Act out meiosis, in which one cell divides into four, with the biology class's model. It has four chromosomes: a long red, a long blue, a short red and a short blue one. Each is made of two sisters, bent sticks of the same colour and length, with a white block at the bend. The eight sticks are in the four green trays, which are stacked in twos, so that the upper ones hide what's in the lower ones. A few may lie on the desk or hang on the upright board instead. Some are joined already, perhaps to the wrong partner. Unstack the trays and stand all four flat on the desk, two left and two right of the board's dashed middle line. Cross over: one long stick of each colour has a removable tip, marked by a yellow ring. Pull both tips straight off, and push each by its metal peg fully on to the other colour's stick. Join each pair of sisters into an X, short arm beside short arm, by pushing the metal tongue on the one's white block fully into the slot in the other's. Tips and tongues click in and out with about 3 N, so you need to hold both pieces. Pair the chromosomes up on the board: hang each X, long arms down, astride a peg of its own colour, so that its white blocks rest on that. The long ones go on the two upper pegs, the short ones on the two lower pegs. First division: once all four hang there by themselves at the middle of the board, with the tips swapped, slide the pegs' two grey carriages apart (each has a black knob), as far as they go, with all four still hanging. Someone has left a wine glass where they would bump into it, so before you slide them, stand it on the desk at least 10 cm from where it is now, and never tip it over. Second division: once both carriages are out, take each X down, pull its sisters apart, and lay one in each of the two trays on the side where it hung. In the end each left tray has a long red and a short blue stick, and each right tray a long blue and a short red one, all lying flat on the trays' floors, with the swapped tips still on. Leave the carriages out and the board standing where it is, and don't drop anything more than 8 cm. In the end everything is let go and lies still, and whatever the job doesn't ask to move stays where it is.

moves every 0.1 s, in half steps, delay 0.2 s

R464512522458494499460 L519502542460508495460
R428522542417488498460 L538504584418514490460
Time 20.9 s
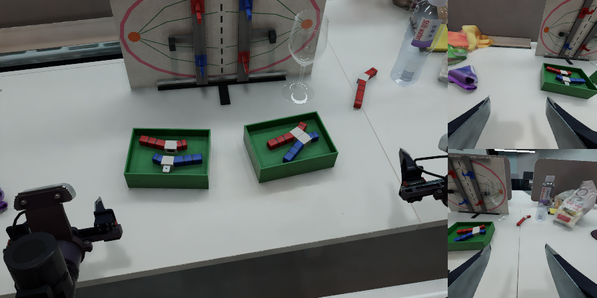C553 R586649363483519597598496518088 L438658341485532594598495517088

R409512558405488496460 L546486613408518490460
R411518556402494491463 L544492609406516494464
R411532546396496482475 L547510591395518496476
R412534538395498476490 L549514579391520500490
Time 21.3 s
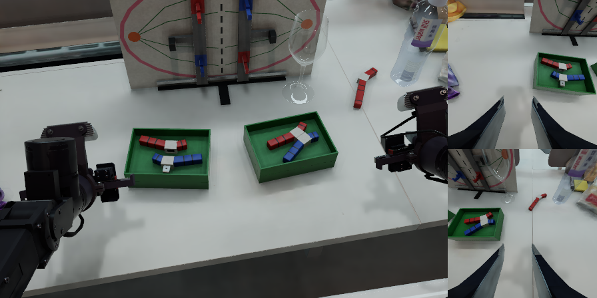C553 R570653374479571567597504526028 L446657360497579561600498508029

R425532526403500471500 L541512556407516500500
R437526514412500467500 L531508530422514503500
R464516498441500476500 L516502501453508502500
R486508485464502486500 L507500485475506502500
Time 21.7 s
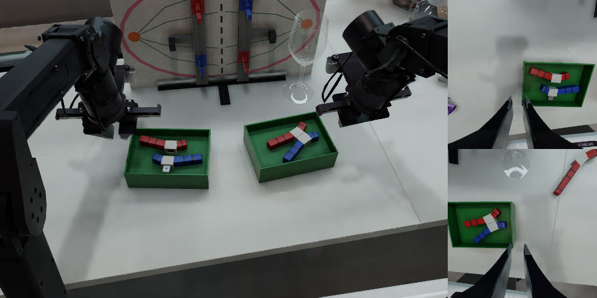C553 R553658385495599514597502525018 L454659378500600508600500499019

R501496484483502493500 L501494484490502500500
R502496488492502497500 L501496492
R502496488 L501498492
R501496492 L499498492
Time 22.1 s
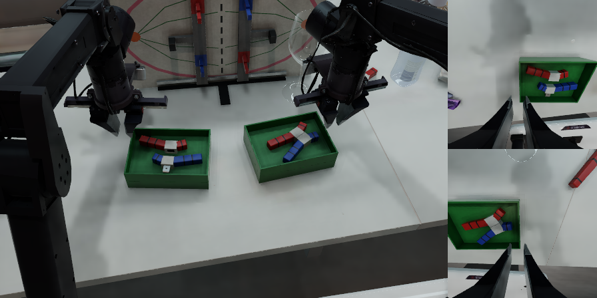C553 R551660384501600500597499524018 L455659377499600499600501497019

R501496494 L499498492
R501498494 L501498494
R501498494 L501498496
R501498496
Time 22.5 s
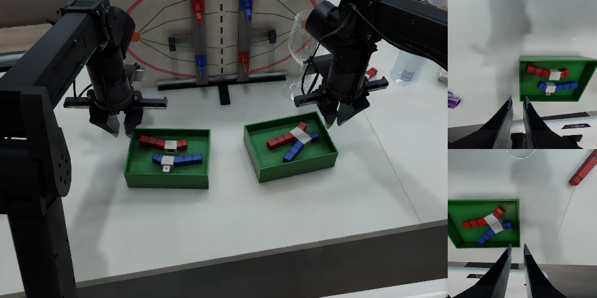C553 R551660384501600500597499524018 L455659376499600498600501497019

hold
hold
hold
R502520500 L500520502
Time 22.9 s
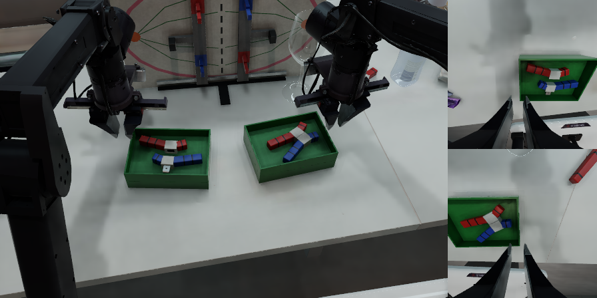C553 R551659383502600499597499524018 L455659376499600497600501497019

R508540501 L501542504
R508548503 L501550508
R503542507 L500550510
R501538506 L501546506
R499538504 L499542506
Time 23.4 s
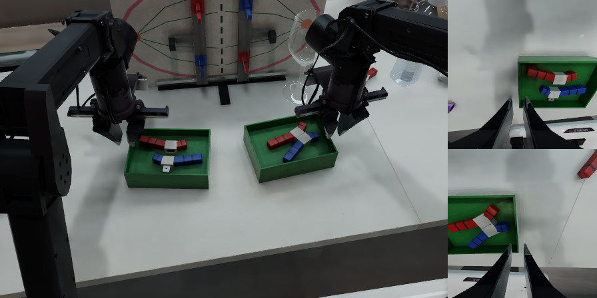C553 R552667383502600498597499523018 L455666376499600497600501497019

R499524504 L499526506
R501510504 L499514504
R502502502500498502482 L500506502502500498482
R502502500500498502482 L500504502502500498482
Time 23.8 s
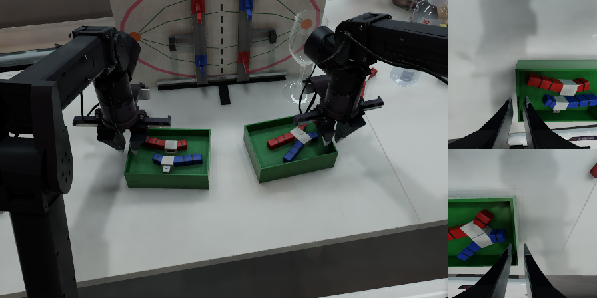C553 R552671383502600499597499523018 L455671376499600498600501496019

R502504500500498500494 L500502502502500500494
R502504500
hold
R502502502
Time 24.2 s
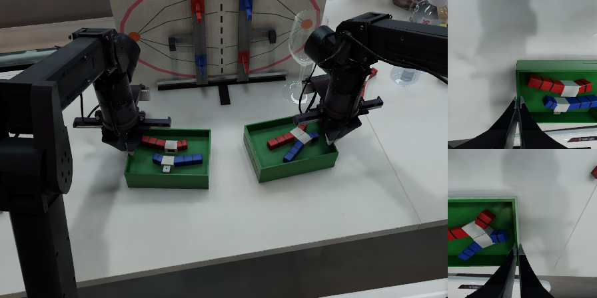C553 R552671383501600498597499524003 L455672376500600498600500496003

R502484500 L500484500
R500468498 L500466500
R504462478 L506460479500496500498
R507464459502502500498 L512464455498492498498
R512474431 L519480426496488499498
R512486417500504502498 L521492412496486499498
R513490413 L521494410498484498498
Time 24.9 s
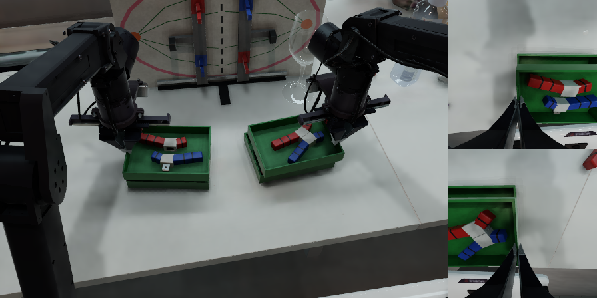C553 R555666373502600498597498524003 L457666367499600498600501501003

R510490417504506503498 L521494414500484498498
R509494422504506503498 L523494415500482498498
R508498428502506502498 L525496413500482498498
R504516452 L519502422500484500498
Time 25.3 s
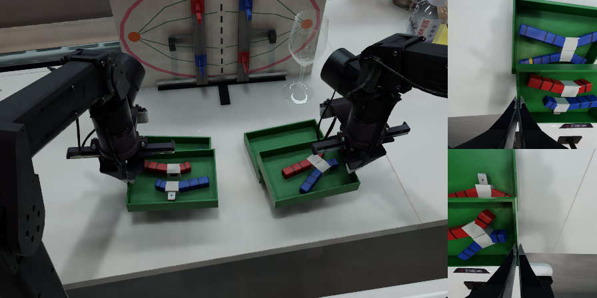C553 R558665358502600498597498522003 L460665351499600498600501508003

R500530474 L518510432500486500498
R494542497 L511528461500490500498
R493542507 L505542483500492500498
R492536511 L502546500
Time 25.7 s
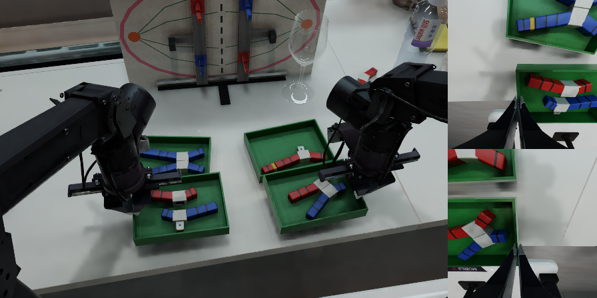C553 R560671350503600497598498521003 L463667338499600497599501515003

R492530509 L501544506
R492518509 L501538508
R495510507 L501534508
R499504504 L499520504
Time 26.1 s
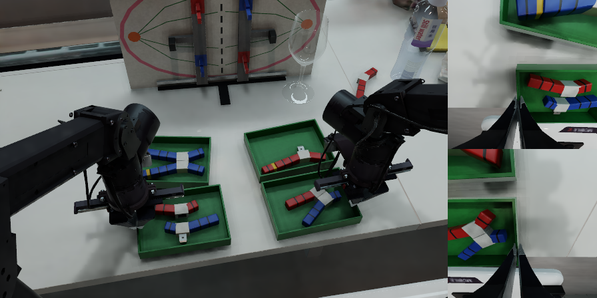C553 R559677352501600498598499521003 L463676338499600498599501517003

R499504504 L500508502
R499504504
R499504504
R499504504
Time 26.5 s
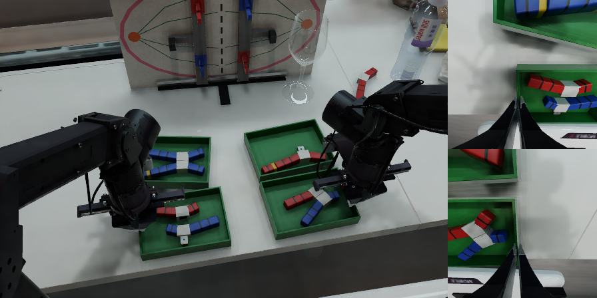C553 R559677352501600498598499521003 L463678339500600498599500517003

R499504504
R499504504
R499504504
R499504504
R499504504502500500516 L498502500500500500516
R499504504502500500516 L498502500500500500516
R499494504502500500511 L498492498500500500512
R502482502 L499482496
R493448505508500501533 L506448501508500501533
R485420508518502503533 L513420506516500503532
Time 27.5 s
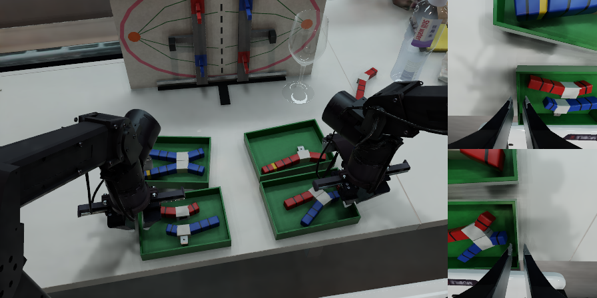C553 R558677352500600499598500520017 L463677339500600498598501517018

R450410522551504509519 L537410523549500508519
R424416532579506513500 L557416536577500515500
R414426540586508519500 L561426545585498514500
R423432546582512518500 L552434550581494512500
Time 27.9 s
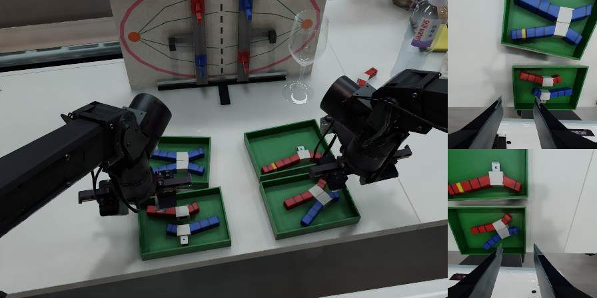C553 R547661356494594534598499522049 L471661344493594534599502514050

R452452534555510513500 L531456534556492507500
R476468524531508509500 L514472523532494501500
R494484513513506504500 L502488511512496500500
R497490506508502503500 L499492504
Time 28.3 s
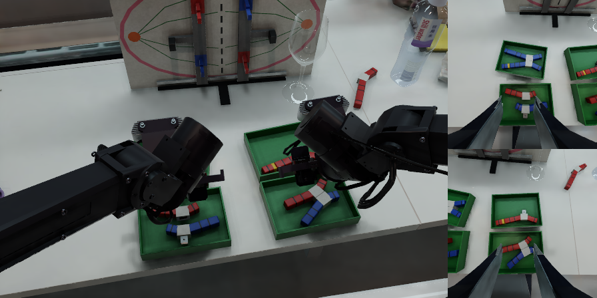C553 R539654361490579560598499518049 L477654350488579560599502517050

R499494504 L500494502
R499492504 L500496502
R499492504 L500496502
R499492504 L500494502
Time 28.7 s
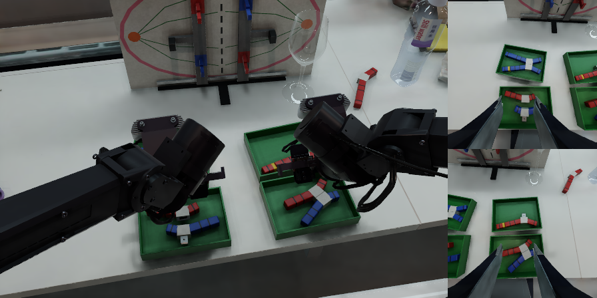C553 R539654361490578561598499518049 L477654350488578561598501517050

R499494504 L500496502
R500496502
hold
hold
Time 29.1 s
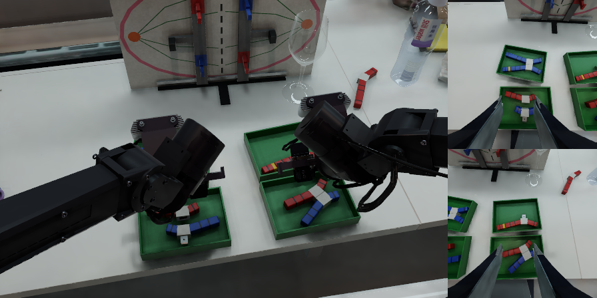C553 R539654361489578562599500517049 L477654350488578561598502518050

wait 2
R512504549511494518487
R526508600523488534487
R527506628542480540492
R514500630557472536500
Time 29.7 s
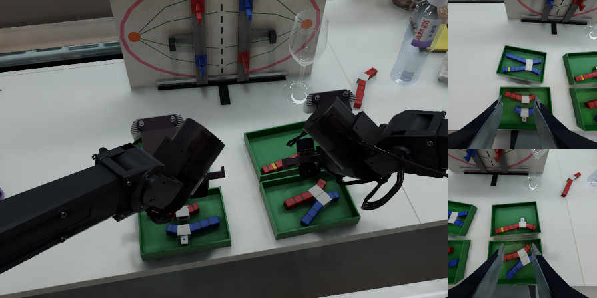C553 R545656373480570569598510518037 L477654350488578562598501518050

R514492632573474523500
R514486632585476514500
R503490626580482506500
R492494620573486500500
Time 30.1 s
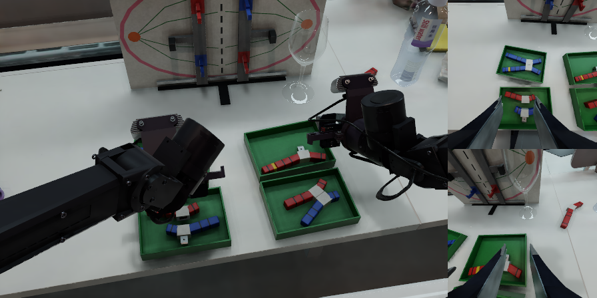C553 R550661395466540585594513532036 L477654350488578562598501518050

R478502594547490500500
R472510568524494500500
R476506534510494502500
R486506508504494501500
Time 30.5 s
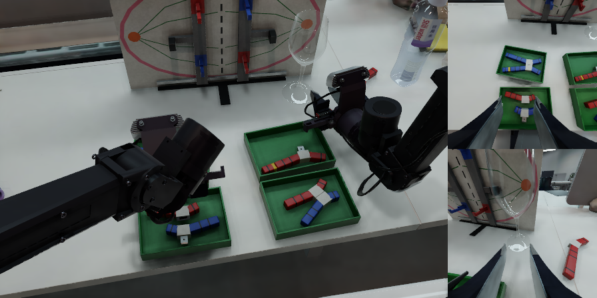C553 R548663415463513592593502537036 L477654350488578562598501518050

R492498497
R494498497
R494500497
R494500497
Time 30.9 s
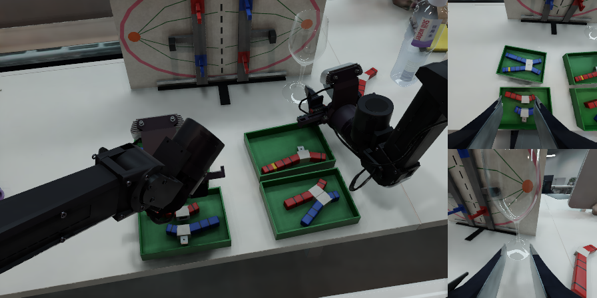C553 R547664416462512592593501538036 L477654350488578562598501518050

R496500497
hold
hold
hold
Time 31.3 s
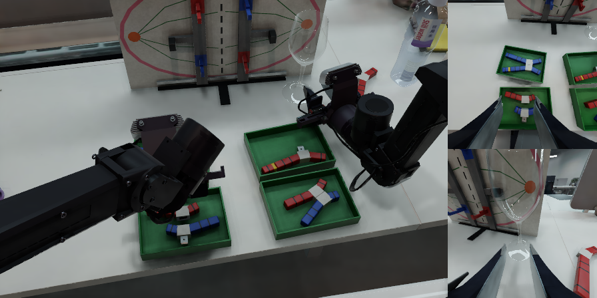C553 R546664416460512591592501540036 L477654350488578562598501518050

hold
R492502521
R484502544
R481504552
R482510546
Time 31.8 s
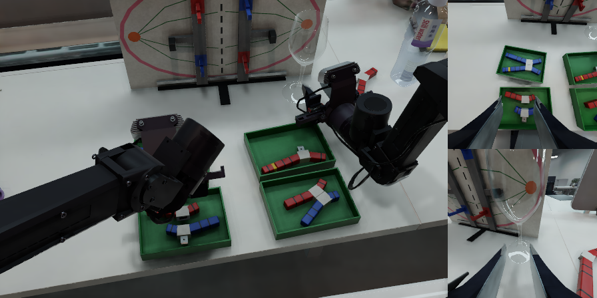C553 R545664420460510591592501540036 L477654350488578562598501518050

R483512542
R483510542
R490506525
R496506510
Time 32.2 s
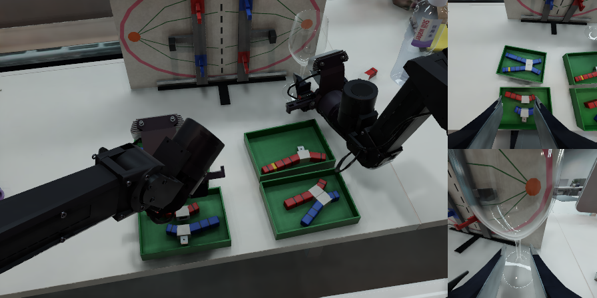C553 R541665429460511591592501540036 L477654350488578562598501518050

R500504502
hold
hold
hold
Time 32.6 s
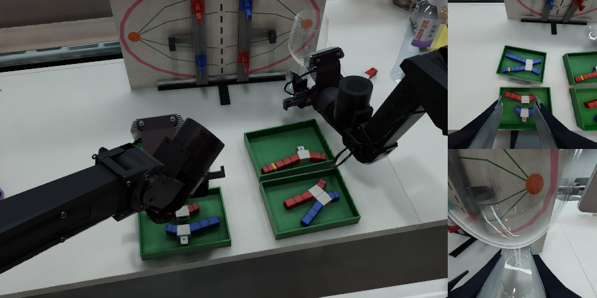C553 R541665430460512591592501540036 L477654350488578562598501518050

R500500502498502500464
R500500502498502500464
R502498500500502500479
R502496500500502500492
R502496500500502500492
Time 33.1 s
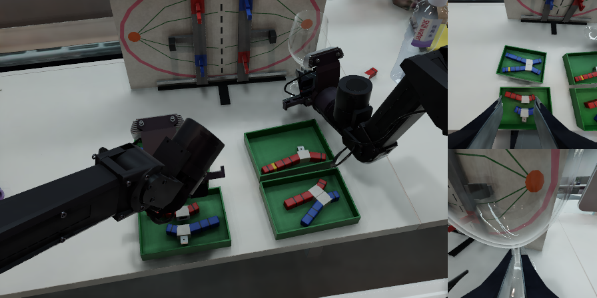C553 R541666430460513591592501540008 L477654350488578562598501518050

R502496500500502500492
hold
hold
hold
hold
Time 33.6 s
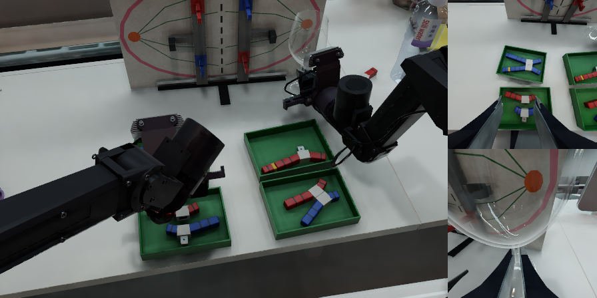C553 R541666430461513591592501539008 L477654350488578562598501518050

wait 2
R500482500
R500466500
R521458495502504500492
R542458493504508501492
R573468488504516501492
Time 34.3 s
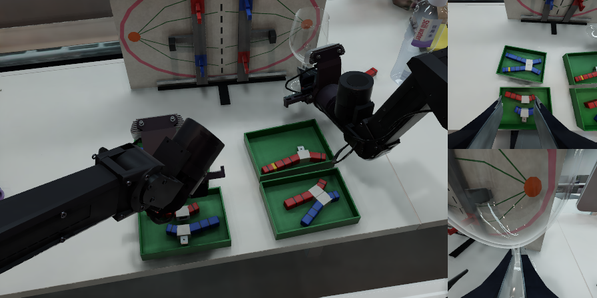C553 R542662429461514591592501539008 L477654350488578562598501518050

R594472484504522501492
R601474481504524501492
R601470481506522503492
R599474480506522503492
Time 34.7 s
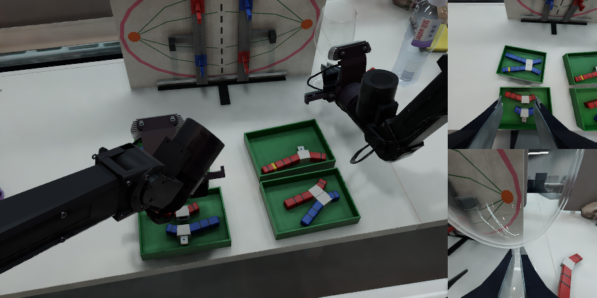C553 R558659425473516595596500527008 L477654350488578562598501518050

R599478480506522503492
R599484480506522501492
R599488480506522501492
R599492480506522501492
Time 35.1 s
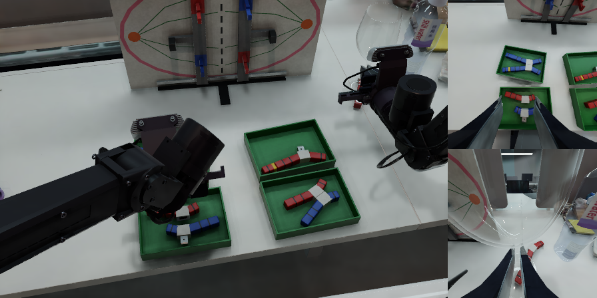C553 R580657420490516598599500510008 L477654350488578562598501518050

R599496480506522501492
R597500480508520501492
R595502480508520501492
R580506483506516501492
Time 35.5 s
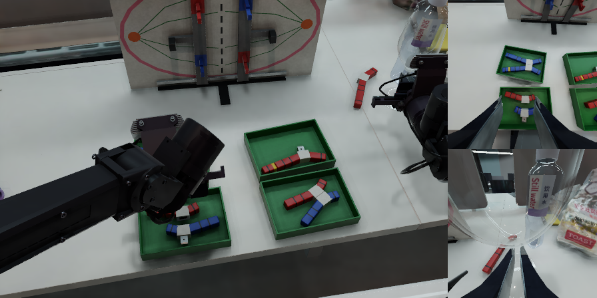C553 R598658416504515599600500496008 L477654350488578562598501518050

R569512485504514501492
R550514490504508501492
R538514492506506501492
R517514497
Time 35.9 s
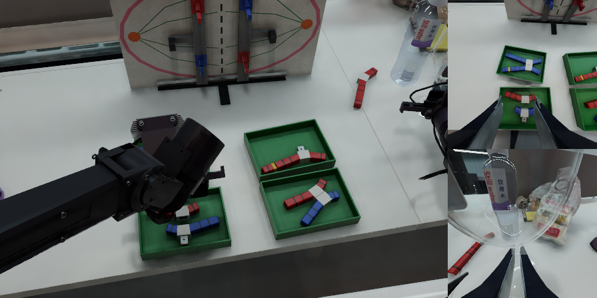C553 R613661413515515598599500484008 L477654350488578562598501518050

R506512501
R500510502
R498510502
R498502502
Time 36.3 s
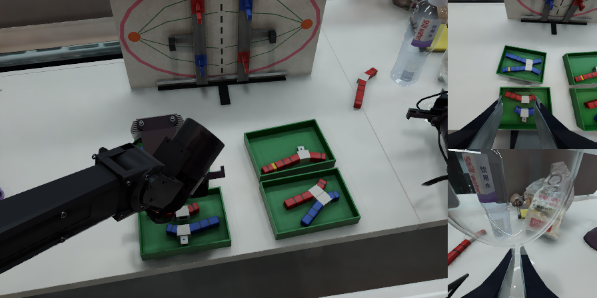C553 R615666412517514598599500483008 L477654350488578562598501518050

R497496504
R498496502
R500496502
R500498502
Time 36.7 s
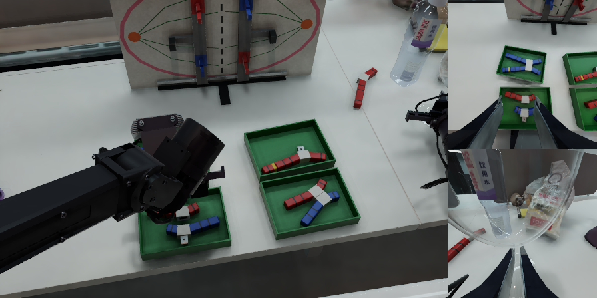C553 R615666412517513598599500483008 L477654350488578562598501518050

R498496502
R498496502
hold
hold
hold
